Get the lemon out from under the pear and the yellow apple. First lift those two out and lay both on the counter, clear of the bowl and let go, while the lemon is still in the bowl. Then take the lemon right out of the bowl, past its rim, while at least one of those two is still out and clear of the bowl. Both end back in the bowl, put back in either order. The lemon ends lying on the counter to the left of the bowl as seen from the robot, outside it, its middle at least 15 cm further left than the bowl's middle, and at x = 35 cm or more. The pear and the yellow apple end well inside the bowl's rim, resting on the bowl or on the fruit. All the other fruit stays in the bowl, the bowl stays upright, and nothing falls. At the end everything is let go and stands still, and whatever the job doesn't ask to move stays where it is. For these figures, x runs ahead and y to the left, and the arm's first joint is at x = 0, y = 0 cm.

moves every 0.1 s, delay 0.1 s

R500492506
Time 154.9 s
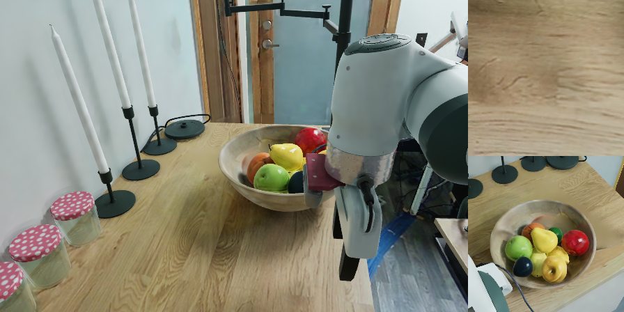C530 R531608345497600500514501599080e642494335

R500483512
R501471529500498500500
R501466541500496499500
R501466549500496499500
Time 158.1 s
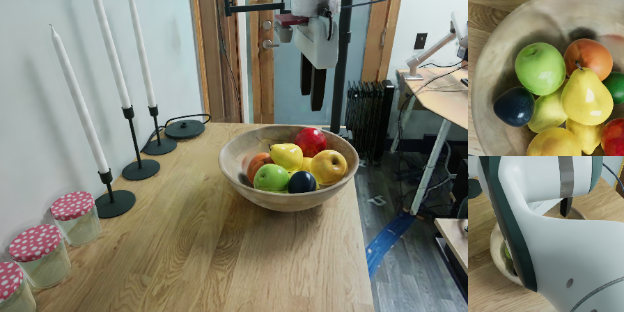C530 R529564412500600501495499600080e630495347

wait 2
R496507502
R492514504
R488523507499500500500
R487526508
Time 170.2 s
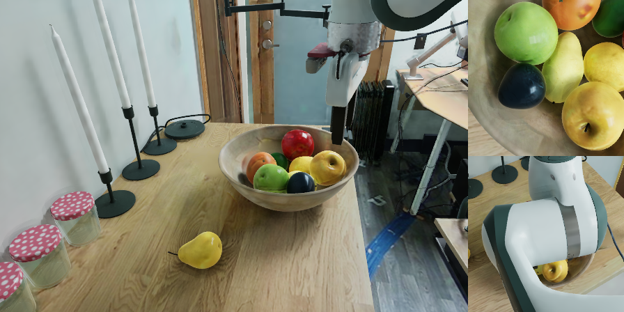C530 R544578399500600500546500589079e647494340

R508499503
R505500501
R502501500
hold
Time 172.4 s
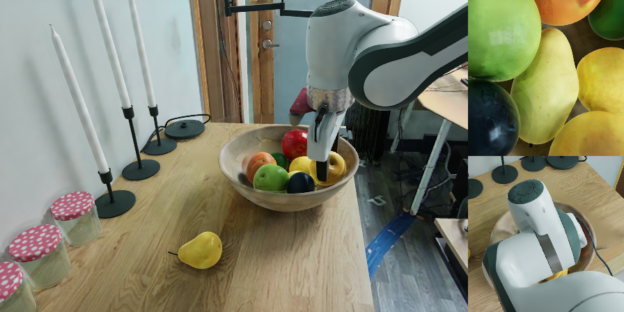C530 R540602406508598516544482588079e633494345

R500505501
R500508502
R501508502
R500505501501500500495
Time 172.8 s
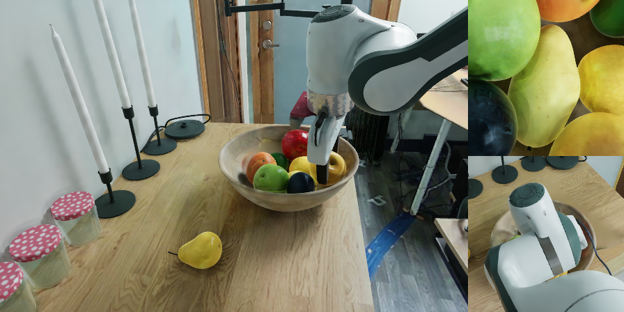C530 R540605406508598516544482588079e632495345

R500501500501500500495
R500500500500500500490
R500500500500500500490
R500500500500500500490
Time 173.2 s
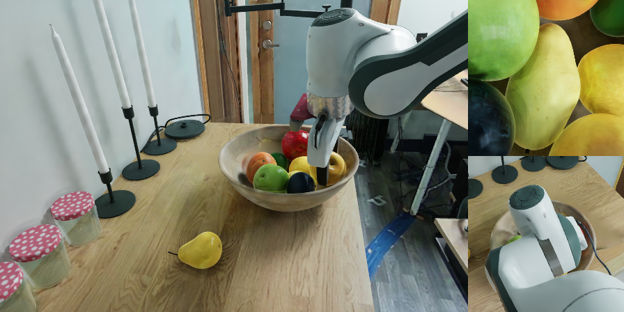C530 R540605406508598517544481588075e632495345

R500500500500500500495
R500500500500500500495
R500500500500500500495
R500500500500500500505
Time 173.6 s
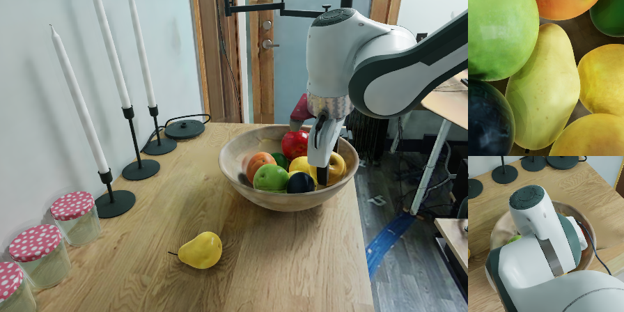C530 R540605406508598517544481588075e632495345

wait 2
R499491498
R498482497
R497468493
R496461489
R490466480498496500500
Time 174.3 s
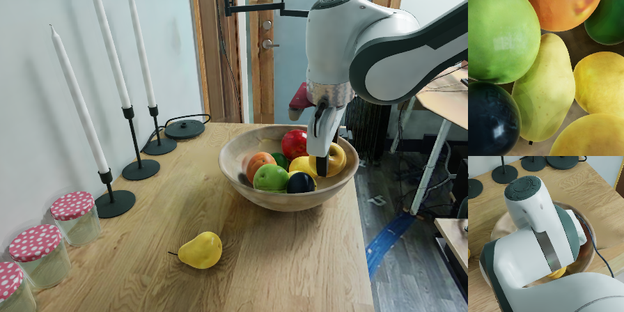C530 R538594404508598517544481588075e635494343

R486475473497493500500
R484486471497491500500
R485488472498491500500
R485490472497491500500
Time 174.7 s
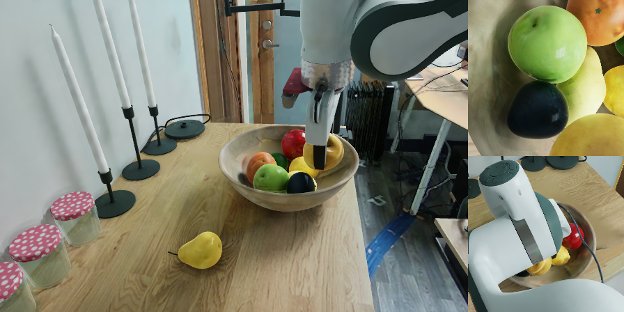C530 R532587393506599515533484593075e637494341

R484491470497490500500
R484494471497490500500
R483497471497491500500
R483500471497491500500
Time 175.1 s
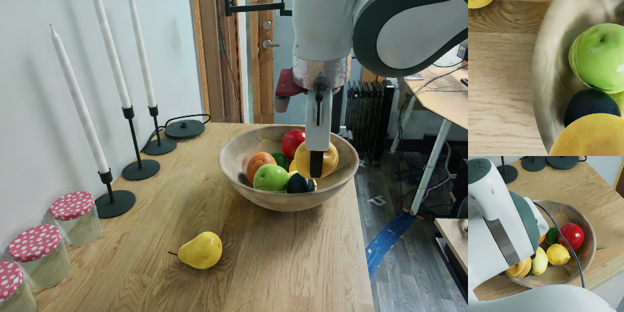C530 R526584380504599512519488597075e636494341

R482501471497490500500
R483504471497490501500
R483506471497491501500
R484510472497491500500
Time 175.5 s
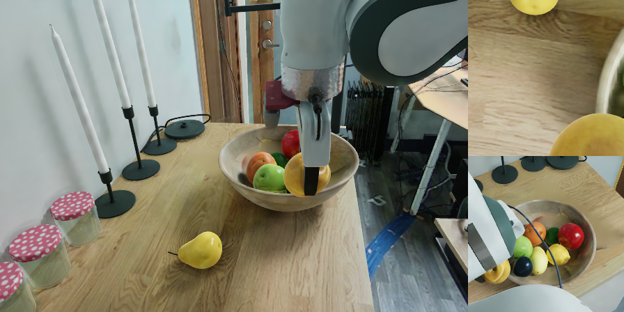C530 R519585368502600508505492600075e633494340

R484512472497490500500
R484516475497490500500
R485519477498491501500
R488524479498491501500
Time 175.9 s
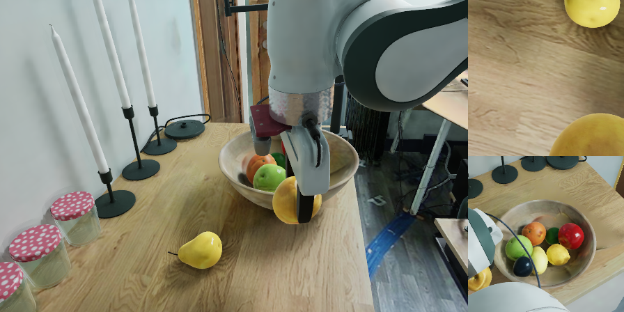C530 R514592357501600505490495599075e628495341

R489527481497490501500
R493530486497491500500
R493530491497492500500
R496519494499495500500
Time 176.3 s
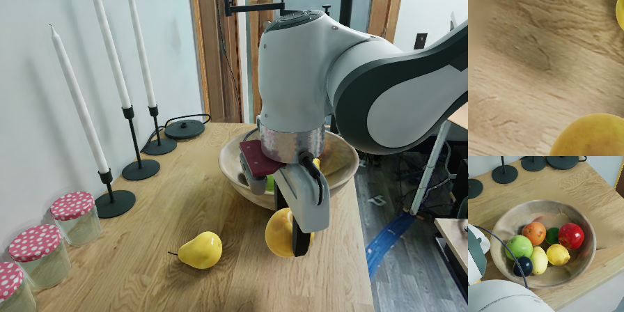C530 R511604351500600501477499597075e622496341

R498511497499497501500
R499508498
R500514498499498500500
R499516499
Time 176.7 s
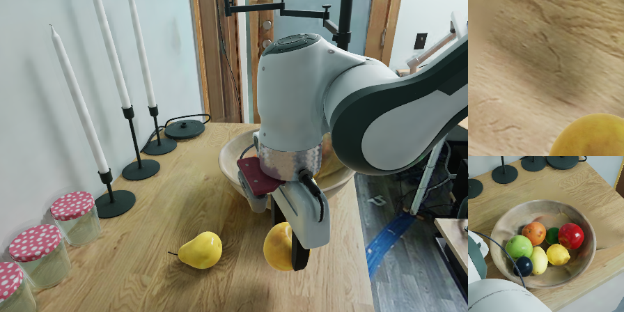C530 R510609350500600500474500597075e619497341

R498514499
R499510500
R500509500
R500505500
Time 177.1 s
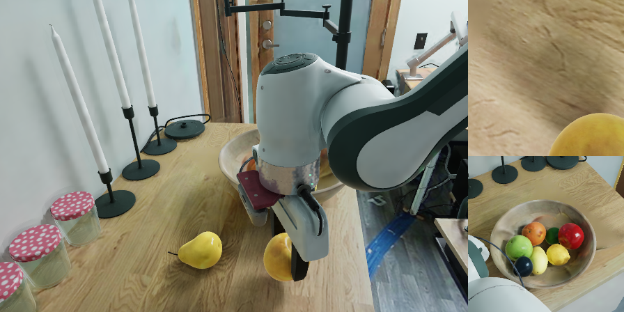C530 R510614350500600500473500596075e616497342

R500505500
R500505500
R499508500
R499508501
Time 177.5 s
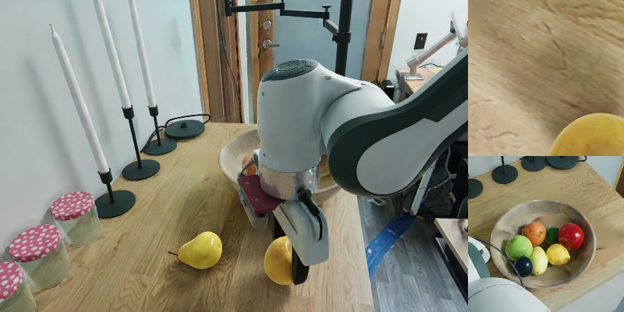C530 R510616350500600500473500596075e616498342

R499505501500500500514
R500501501500500500506
hold
hold
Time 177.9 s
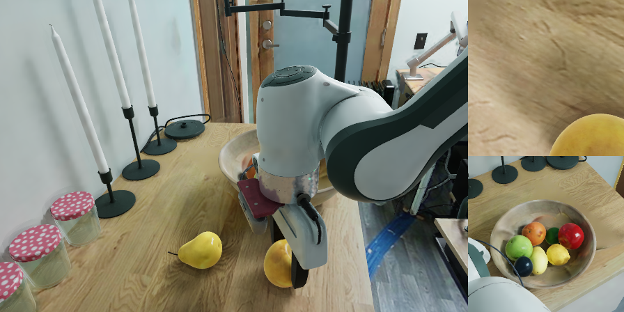C530 R510617350500600500473500596079e615498342

hold
hold
hold
hold
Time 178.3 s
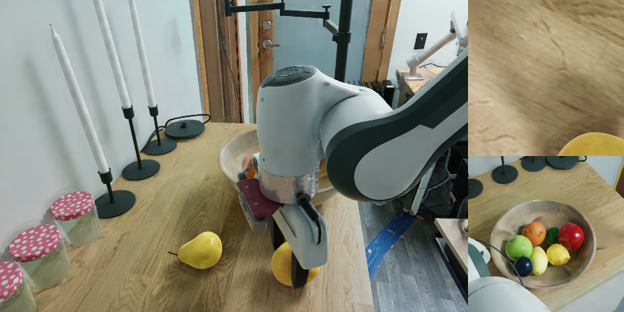C530 R510617350500600500473500596079e615498342

hold
hold
hold
hold
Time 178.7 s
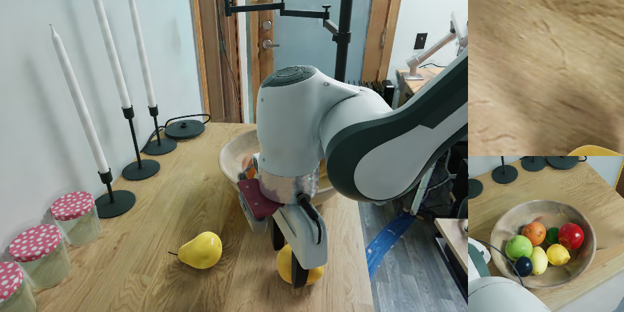C530 R510617350500600500473500596079e615498342

hold
hold
hold
R500489500
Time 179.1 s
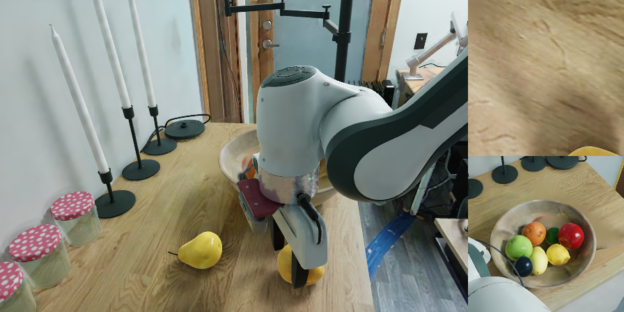C530 R510617350500600500473500596079e616498342

R500478500
R503458504501499500500
R505447507501497500500
R510455520503492499500
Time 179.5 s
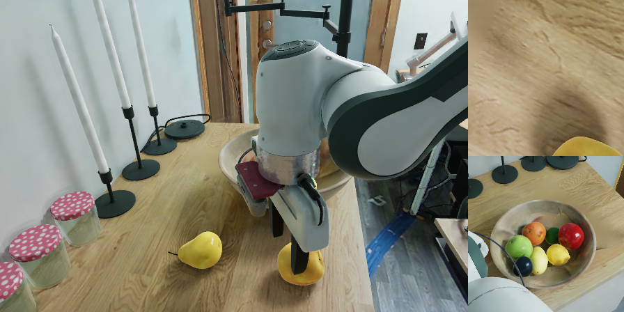C530 R510602351499600501471499596079e621496341

R514469530505487498500
R515484535506487499500
R514485531505488499500
R515486529505488499500
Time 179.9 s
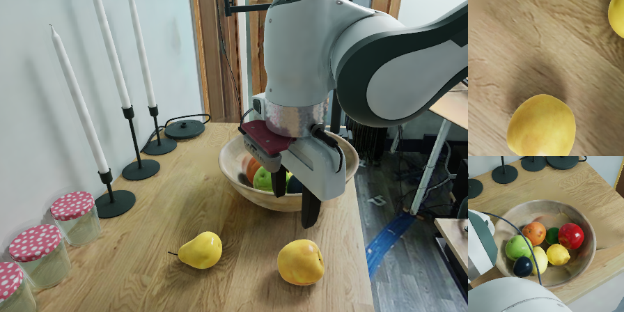C530 R515593364500600508454493588079e628495341

R514487531505488499500
R514490533505488499500
R515491532505488499500
R515491532505488499500
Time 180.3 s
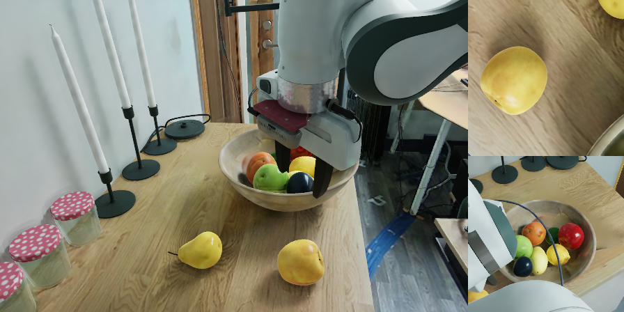C530 R520588378500599515439488578079e633494341

R515492532504488499500
R515492532504488499500
R514493533505487500500
R514494532505487500500
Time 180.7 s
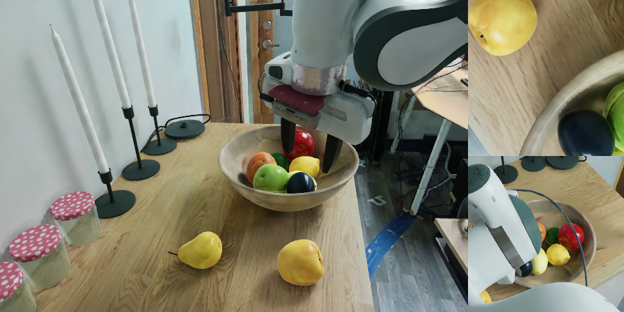C530 R525585391497598521425484564079e637494342

R515495532505488499500
R515495533505488499500
R513495530505489500500
R510497518503493500500
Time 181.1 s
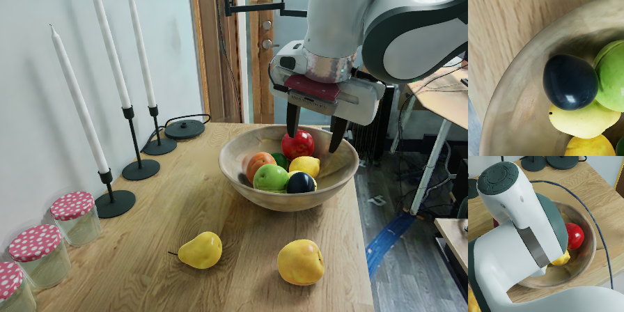C530 R531583405494596527415481549079e640494342

R506498511502496500500
R504498509502496500500
R506497514502496500500
R508498514501496500500
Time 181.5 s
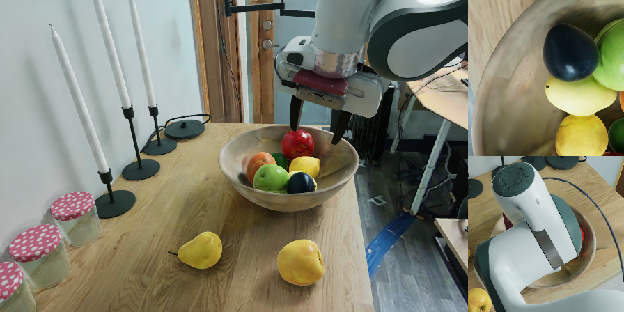C530 R533582410492595529412480543079e642494342

R506497511501497500500
R505498509501498500500
R504498508
R503499505
